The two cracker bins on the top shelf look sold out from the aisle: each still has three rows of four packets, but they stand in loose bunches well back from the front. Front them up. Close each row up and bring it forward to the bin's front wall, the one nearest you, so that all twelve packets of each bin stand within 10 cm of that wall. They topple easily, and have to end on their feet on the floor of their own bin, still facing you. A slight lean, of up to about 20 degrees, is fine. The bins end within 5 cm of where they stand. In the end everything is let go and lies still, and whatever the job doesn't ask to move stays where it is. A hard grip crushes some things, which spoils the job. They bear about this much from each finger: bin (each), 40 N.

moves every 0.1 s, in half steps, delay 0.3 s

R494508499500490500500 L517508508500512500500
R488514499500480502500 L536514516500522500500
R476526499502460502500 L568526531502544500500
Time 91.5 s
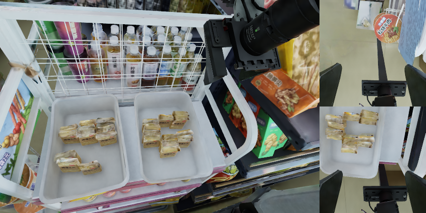C553 R544564319487588546596500527087 L397563275485587546596501528087

R466528498505442506500 L593530542506562499500
R457526495509430507500 L608528549510572497500
R453520495511424511500 L612522552516576496500
R451520497513422513500 L614520554518578496500
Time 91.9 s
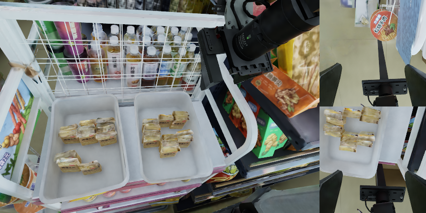C553 R543569319485590541593499536087 L403568278491589544599501517087

R451520497511422513500 L614522554517578494500
R449522497511420513500 L616522554515580494500
R449522495511420513500 L615528558513580493500
R449526495509420513500 L617538560509580493500
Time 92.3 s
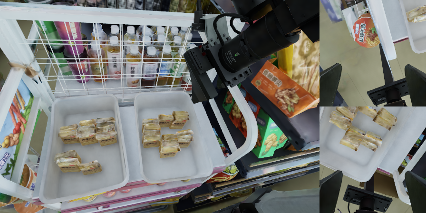C553 R538575318472590534579502561087 L418575284508589544599499484087

R449532495507418511500 L617546558507580493500
R447536496507418511500 L619544556507582491500
R447544496505418510500 L618540554509582491500
R449544491503420510500 L618534554509582489500
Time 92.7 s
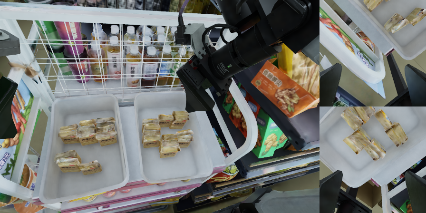C553 R532581317456587522549503587087 L438581293528587540583499444087

R449542491503418510500 L621522557513582489500
R452536487501428510500 L604510549513572489500
R460528484501438510500 L588506537511560489500
R472510481499458508500 L554498516507540489500
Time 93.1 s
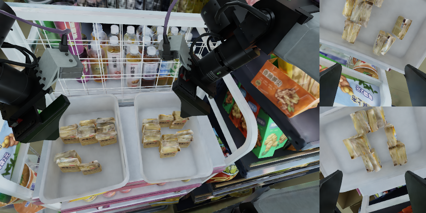C553 R527587318450586508519502598087 L452590299541588525559496419087

R482498482499472508500 L532490501503524492500
R486494483497484506500 L517486492499514492500
R488494483494488505500 L515486492499510492500
R490494483494492505500 L515486490497510492500
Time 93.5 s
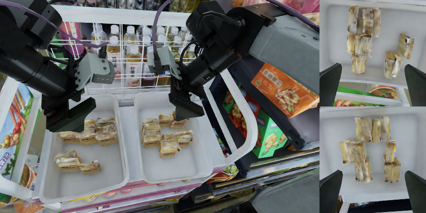C553 R522593318447585494490500599087 L466594308549585517532500405087

R490494483494492505500 L515490490497508492500
R492494485494494503500 L511492491495506494500
R497494488494496503500 L507498491496504496500
R499496492 L505502493
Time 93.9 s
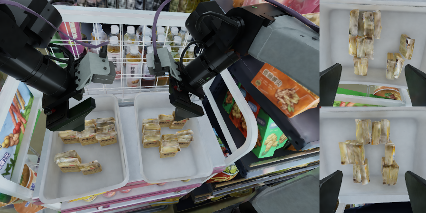C553 R521593318447584493486499599087 L466593308551585517529501404087

R502498496 L502502496
hold
hold
hold
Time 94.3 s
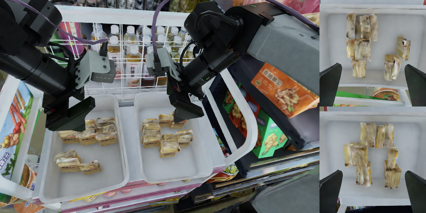C553 R520592316445583490483501599087 L468592307553583514526500404087

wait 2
R482512520508504503500 L486520503505498510500
R462526536515506508500 L472538505510498519500
R445564534515506508500 L456576481505498532475
R436600523509506505500 L440596462504498540475
R439626509502504500500 L436596445504500542485
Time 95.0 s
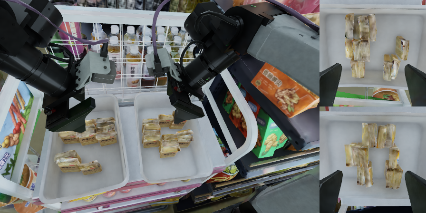C553 R520592316445583490483501599087 L468594306553584513526498403087

R442630506502504498500 L436586443506500540500
R456610505502506496500 L445566454509500531500
R470590503504506496500 L454552463509502525500
R481552512506506497500 L466522487512500519500
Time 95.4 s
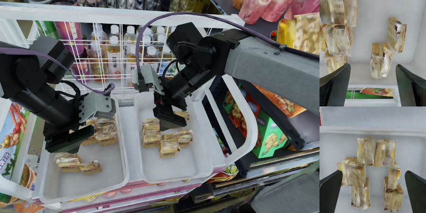C553 R513604316444582489482501598087 L462610298541591504525493403062

R491532513508506497500 L476500503515500512500
R496520515508506497500 L483488512515500508500
R499518510506506497500 L483486508515498506500
R501518508506506497500 L482488504513498507500
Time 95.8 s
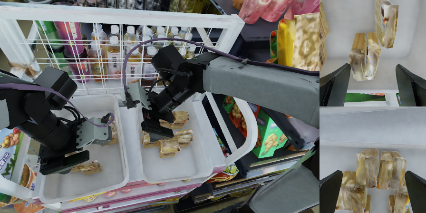C553 R507618314445583485481505598087 L457622288529596499524492403062

R503518506504504496500 L482488504511498507500
R502516504504504496500 L486488503509498507500
R502510504 L490494503507498505500
R502508502 L494500501
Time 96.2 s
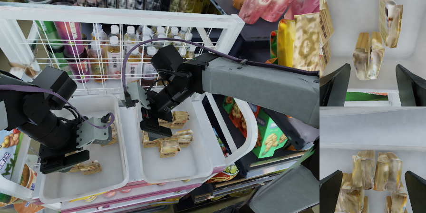C553 R507619315445583487482503598087 L456622289529596502524495403062

R502504502 L496502498
hold
hold
hold
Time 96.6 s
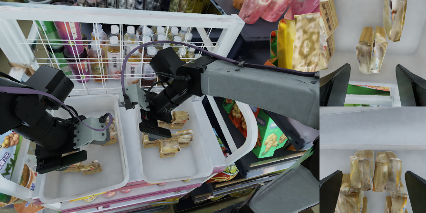C553 R507620315446584490483502599087 L455621290526596506524499403062

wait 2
R499516508502498502500 L501518510502500498500
R496532519505498506500 L503536524506500497500
R500552516 L502554518
R499558510502498504500 L503566512500502498500
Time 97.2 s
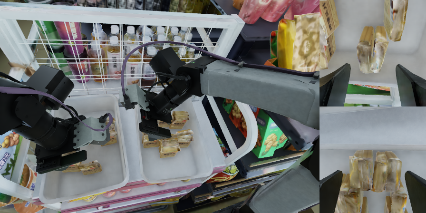C553 R507620316446584490483501599087 L455621290526596506524500403062

R501550506502498504500 L500570502494502501500
R501540508502498504500 L500568498492502501500
R499520510 L500552500494502501500
R497506512 L500536500
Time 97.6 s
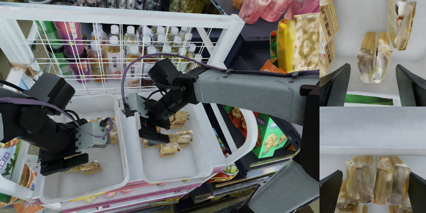C553 R507628315447584489483503599087 L455625290526596509524502403062

R497498512504498504500 L502524504
R499496510 L502522502
R501496508 L500522498494502501500
R501496506 L498522498492502501500
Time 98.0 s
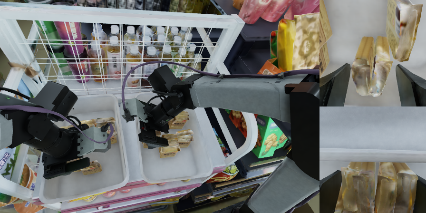C553 R508634315448584488483503599087 L455631290526596507524501403062

R498496504 L500520498492502501500
R498498502 L500512498
R498498502
R498496502 L503496506
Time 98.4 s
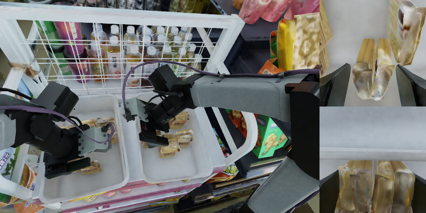C553 R508634316447584489483502598087 L455633290526596506524500403062

R498498500 L503494506
R496498500 L502494504
R496498500 L502496504
R496498500 L502496504
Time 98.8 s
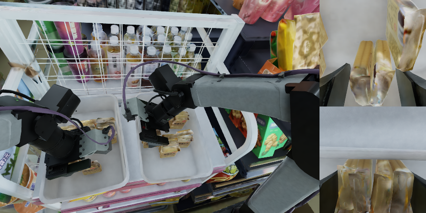C553 R508634316447584489482502598087 L455634290525597505523499403062

R496498500 L502496504
R496498500 L502496504
R496496500 L502496502
R496496500
R498496500
R496496500
R498496500
R498496500
hold
R498496500500500502460 L500498498500498500460
R500496500500500500460 L500498498500498500460
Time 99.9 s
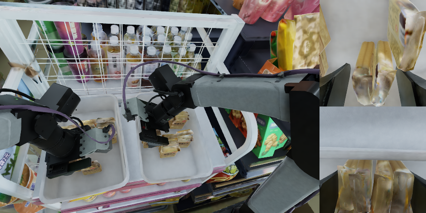C553 R508634316447584489482502598087 L455634290526596505523499403062

R500496500500500500474 L500496498500498500471
R500494500500500500485 L498496498500500500488
R505496493496502496485 L495496487494500503489
R512498485491502495485 L491496473488500503490
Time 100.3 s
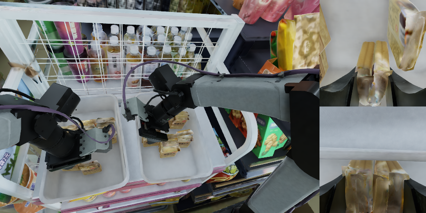C553 R508633316447584489482502598061 L455634290526596505523499403029

R501474490496502496490 L490466481492500503490
R487450493498502498490 L489434495500498500490
R487440487500504502490 L496430498
R491444477 L501434492506498497490
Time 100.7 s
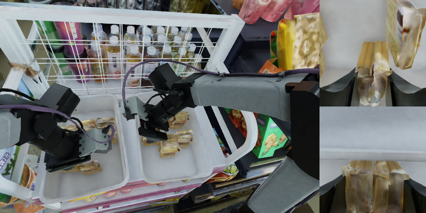C553 R507633316446584489482501598061 L455634289526597504523498403028

R508462443 L505456469
R518474422496504498490 L509472453498500498490
R526486407494504497490 L512482444496500498490
R530496404491504495490 L511492434492500499490
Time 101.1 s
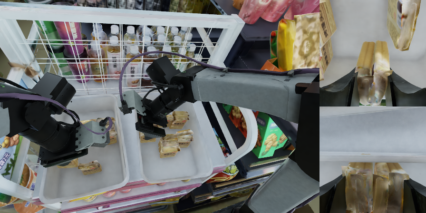C553 R505628317445583490484501599061 L454627290526596505525498403028

R529500410493504495490 L513496430490500499490
R527500415495502494490 L513496432490500499490
R519498434502502498490 L515496450496500498490
R511496455506502501490 L516494464502500498490
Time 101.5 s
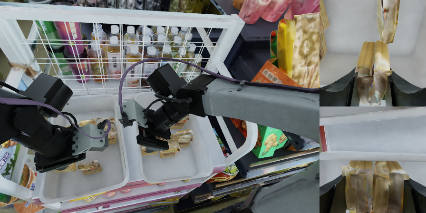C553 R507624303446583486483505598061 L455624286527596505525498403028

R506510477508504503490 L511516471
R503526492509504505490 L509536475
R511546493506504499490 L503552475500500498490
R517558490504504496490 L501554476498500500490
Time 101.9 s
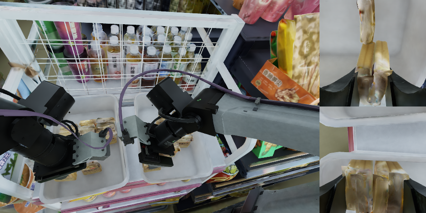C553 R508624292446583483481508598061 L456624281527596503524496403028

R513544495504504496490 L504538485
R510532499506502495490 L505524491
R506520501506502497490 L505516493
R506518501506502497490 L505516491
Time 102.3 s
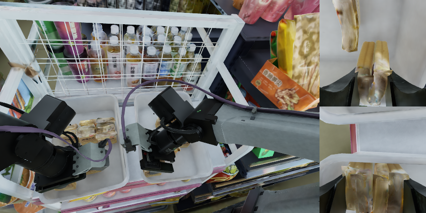C553 R510629290446582483482509598061 L456630277527596501524494403028

R510518499504502496490 L505516487
R512520497503502494490 L502516486
R510516497 L503512488
R506510499 L501506494
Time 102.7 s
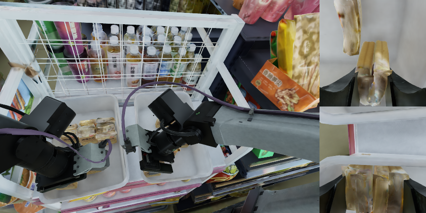C553 R509630290445582484482508598061 L456631277527596502524495403028

R502504502
hold
hold
hold
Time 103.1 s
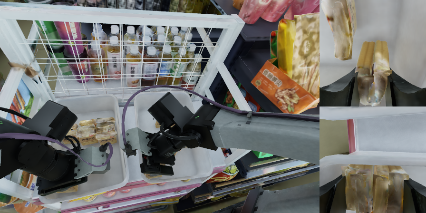C553 R510632290447584485483507598061 L456632276527596501524494403028

hold
R511506489496500496514 L495504487492500503514
R522512482491500491511 L491506475488500505513
R520484482491500491508 L491480475488500503509
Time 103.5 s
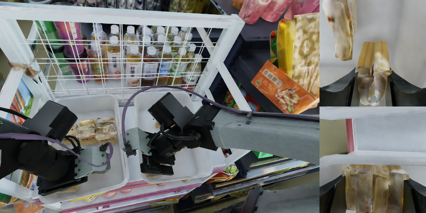C553 R511632290447584486483506598061 L457632276527596502524495403028

R518458482491500491500 L491454473488500503500
R515432486493500493500 L491430475488500503500
R511408489496500496500 L492408481492500503500
R506396495500496502500 L498396496502502500500
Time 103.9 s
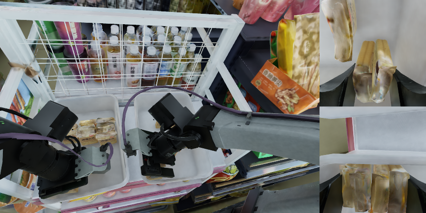C553 R511633290448584486483507598071 L457633276527596501524494403039

R506396499504494502500 L503392508510504497500
R529424507505490493500 L496414523508506497500
R550450515506488485500 L489438533506506499500
R576468536510490479491 L481460562504506502523
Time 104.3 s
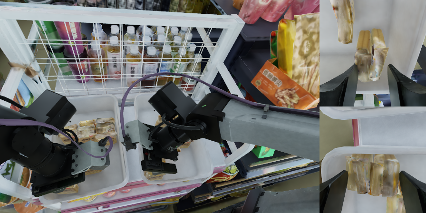C553 R511624290449585485484508598071 L456625275526597497525491404039

R591474559513494474491 L473480587502504502523
R597482576515494472494 L465496608502502502514
R597492578515492472500 L464500612504502502500
R598512572511494469500 L467508608504504502500
